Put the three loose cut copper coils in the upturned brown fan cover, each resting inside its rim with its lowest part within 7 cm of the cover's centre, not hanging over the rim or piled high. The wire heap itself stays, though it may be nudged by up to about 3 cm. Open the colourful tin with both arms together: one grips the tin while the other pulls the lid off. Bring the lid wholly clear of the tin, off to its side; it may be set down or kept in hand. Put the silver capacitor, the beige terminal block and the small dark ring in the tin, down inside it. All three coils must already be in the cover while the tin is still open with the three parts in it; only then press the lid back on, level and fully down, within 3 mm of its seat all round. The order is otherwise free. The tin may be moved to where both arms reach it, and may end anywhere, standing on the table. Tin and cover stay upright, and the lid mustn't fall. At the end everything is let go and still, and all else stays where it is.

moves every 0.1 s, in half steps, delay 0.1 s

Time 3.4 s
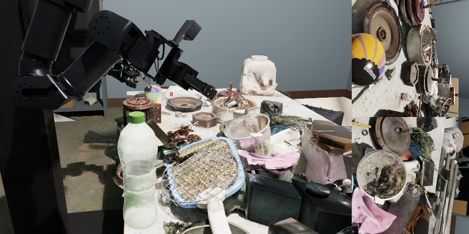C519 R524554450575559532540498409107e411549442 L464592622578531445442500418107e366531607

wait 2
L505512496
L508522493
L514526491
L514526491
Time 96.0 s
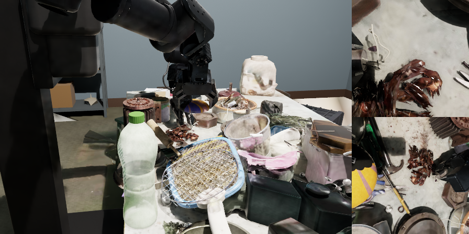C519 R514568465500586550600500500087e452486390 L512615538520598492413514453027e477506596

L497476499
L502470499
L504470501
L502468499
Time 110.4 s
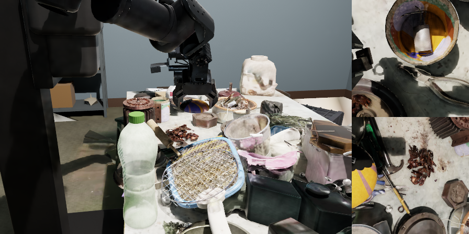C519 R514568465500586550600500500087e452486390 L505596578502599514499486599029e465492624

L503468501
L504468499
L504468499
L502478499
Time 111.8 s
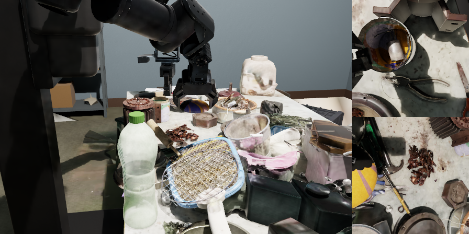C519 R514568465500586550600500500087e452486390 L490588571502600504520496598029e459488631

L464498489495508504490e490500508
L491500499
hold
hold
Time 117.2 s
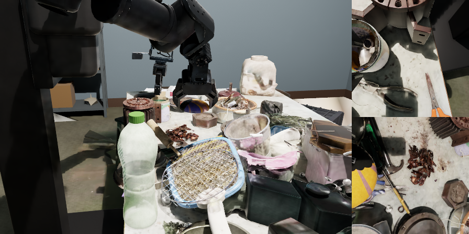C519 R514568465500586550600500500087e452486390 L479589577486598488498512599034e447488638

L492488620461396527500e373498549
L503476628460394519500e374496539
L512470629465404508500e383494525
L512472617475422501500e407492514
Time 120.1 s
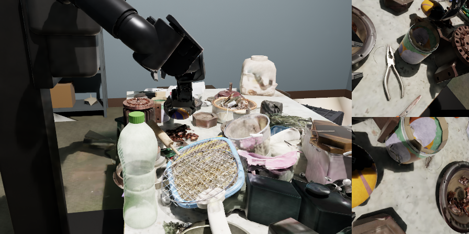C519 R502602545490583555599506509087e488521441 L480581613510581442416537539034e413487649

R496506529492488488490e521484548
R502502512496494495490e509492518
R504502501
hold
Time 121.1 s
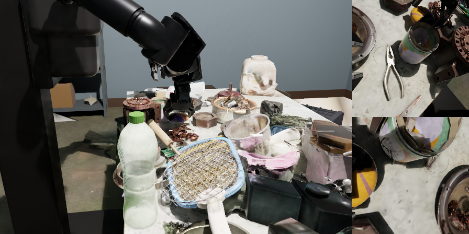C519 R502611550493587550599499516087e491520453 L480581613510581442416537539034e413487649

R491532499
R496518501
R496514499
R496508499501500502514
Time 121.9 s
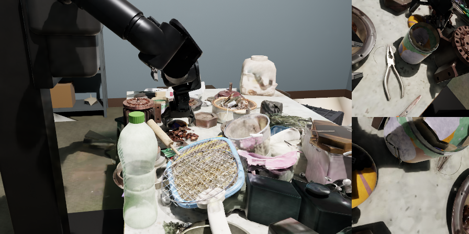C519 R501617550492587550599500516098e489523454 L480581613510581442416537539034e413487649

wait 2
R500474494
R501444491
R510422492502500499482
R512418492501500497482
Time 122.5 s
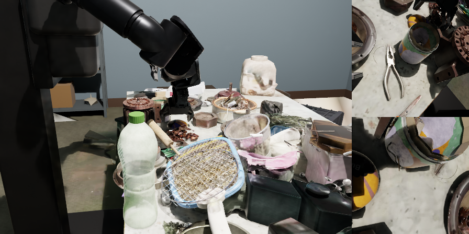C519 R500611548491587549599501516096e491521452 L480581613510581442416537539034e413487649

R511428490501500497460
R510436492502500499460
R511464494502502499460
R508484499501500497472
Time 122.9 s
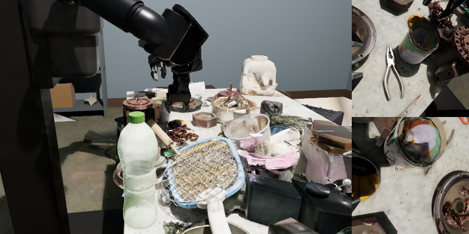C519 R501599546491587549599501516048e493515447 L480581613510581442416537539034e413487649

R503496501500500500484
R501498502500500500494
hold
hold
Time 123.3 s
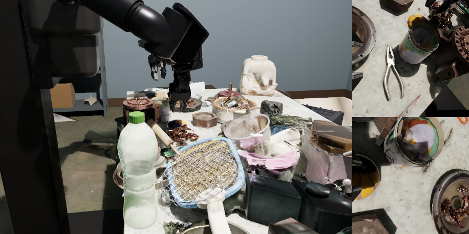C519 R501598546492587549599501516027e494514446 L480581613510581442416537539034e413487649

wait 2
R527504474494502496500e506488492
R586512401478504491500e515456471
R654510313457510488500e522422450
R695488261449520482500e518404438
R678462271456524484500e510408439
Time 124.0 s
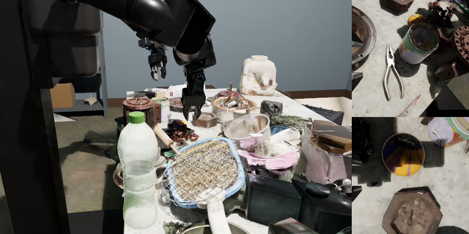C519 R520600521498595531599498512027e496506440 L480581613510581442416537539034e413487649

R617460339473518489500e502434457
R554476430489508493500e500470481
R512492485
hold
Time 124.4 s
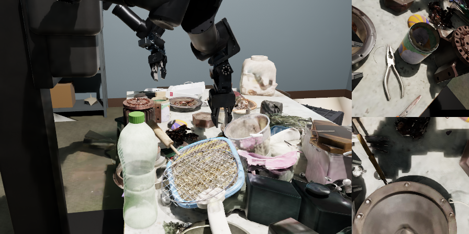C519 R540594495507599515600493503027e497495433 L480581613510581442416537539034e413487649

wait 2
R501528496495504504500
R502558493491506505500
R495558493493506505500
R494548496
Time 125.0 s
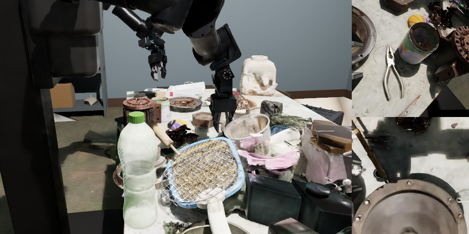C519 R541600494506599511600494500027e498497436 L480581613510581442416537539034e413487649

R502542499
R502538499
R498532501
R498522505502502499500
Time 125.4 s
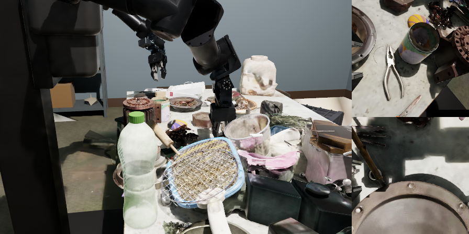C519 R541608494505599510600495499027e497502439 L480581613510581442416537539034e413487649

R496516512506504498500
R496514514508504497500
R496514514508504497500
R498516505
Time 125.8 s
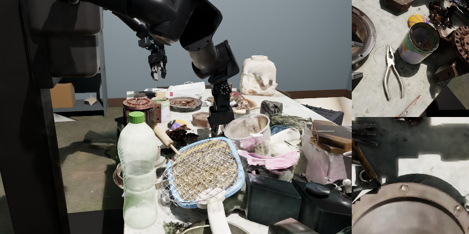C519 R541611496507599514600493497027e497504440 L480581613510581442416537539034e413487649

R499516503
R501516502
R501514504
R501512502
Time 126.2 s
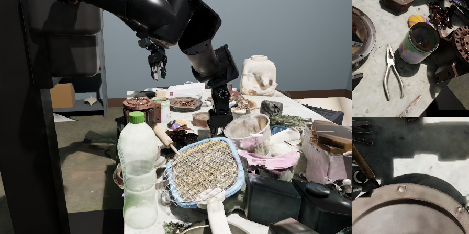C519 R541614497507599515600493496027e496506441 L480581613510581442416537539034e413487649

R500510500
R498508501500500500494
R500504500500500500494
R500502500500500500488
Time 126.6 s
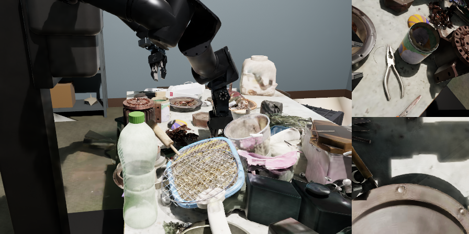C519 R541615497507599515600493496024e496507441 L480581613510581442416537539034e413487649

R500502500500500500488
R500502500500500500489
R500502500500500500490
R500502500500500500494
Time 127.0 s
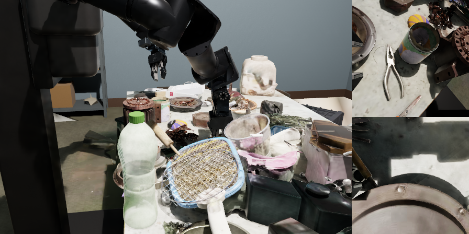C519 R541615497507599515600493496019e496507441 L480581613510581442416537539034e413487649

R500502500500500500494
R497482497500500500494
R495462493498500501504
R499434490
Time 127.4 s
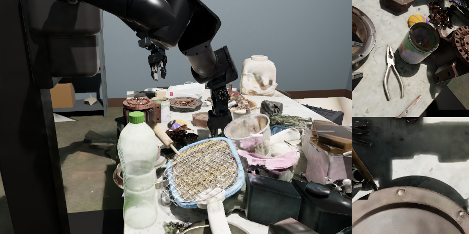C519 R540613497507599514600494496019e496506440 L480581613510581442416537539034e413487649

R500416489
R502402489
R502396489
R504432494
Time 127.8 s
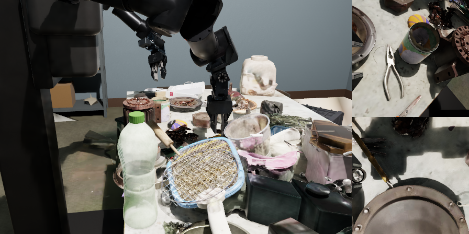C519 R538598494506599514600494496019e497498434 L480581613510581442416537539034e413487649

R508472499
R502496499
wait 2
R498498507502500499500e500500500
R489502529506500498500e502502506
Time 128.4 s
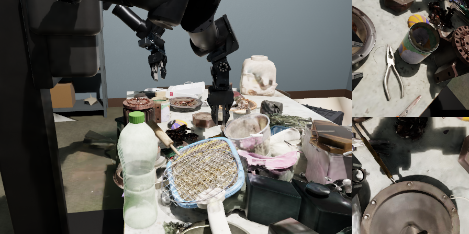C519 R539592494507599514600493496019e497494432 L480581613510581442416537539034e413487649

R478504559512498498500e506504517
R462506590517496500500e511508530
R452506609519498500500e514510540
R438504624522500501500e515512548
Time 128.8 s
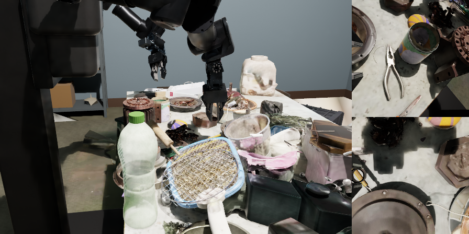C519 R534593507508597524600493495019e498495435 L480581613510581442416537539034e413487649

R427498634522502503500e513514555
R419494635522504503500e513514559
R410490634520508503500e512514564
R403486622517512505500e509514567
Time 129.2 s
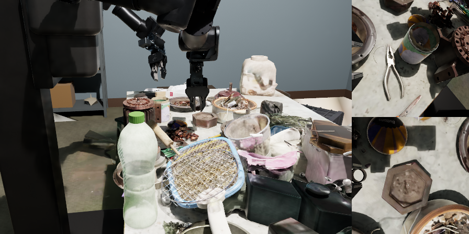C519 R520592534509592539599495489019e501497446 L480581613510581442416537539034e413487649

R401484610513514508500e505514566
R404484594507514508500e502514565
R407486578503516508500e499512564
R410486564501516508500e498510560
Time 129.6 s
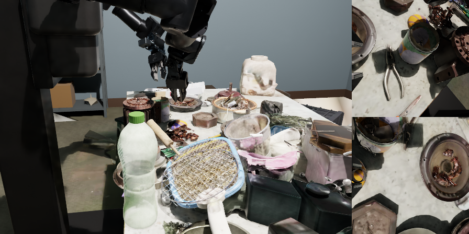C519 R501588555510589544597501477019e502500459 L480581613510581442416537539034e413487649

R419488546496514508500e495510553
R429490532494512506500e493508547
R440492523493510505500e494508538
R456496514492506503500e496506529
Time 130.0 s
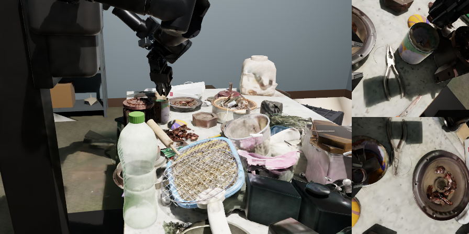C519 R486586563510591540594505465019e501501469 L480581613510581442416537539034e413487649

R473498508e496504518
R489498504e498502507
hold
hold
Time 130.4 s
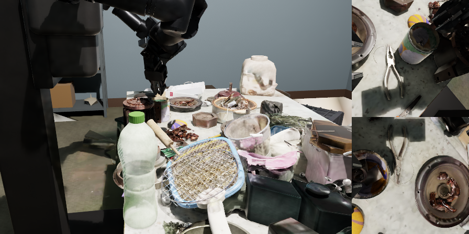C519 R482585565510592538593505464019e500502473 L480581613510581442416537539034e413487649

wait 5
R499528509
R500558517
R497546510
R500540511
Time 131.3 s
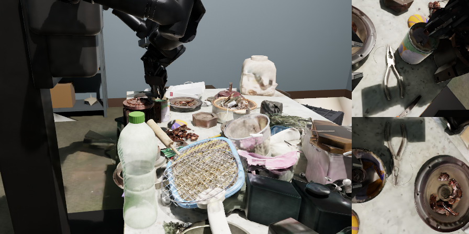C519 R482591567510592538593505464019e499505475 L480581613510581442416537539034e413487649

R505548520e479540518
R503550516e476544515
R496540514
R498524511
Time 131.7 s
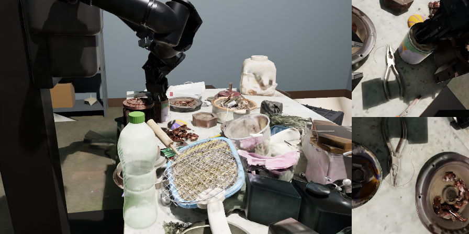C519 R483600570510592538593504464019e496511478 L480581613510581442416537539034e413487649

R501518508
R501510502500500500514
R500504500500500500507e494512496
Re494512496
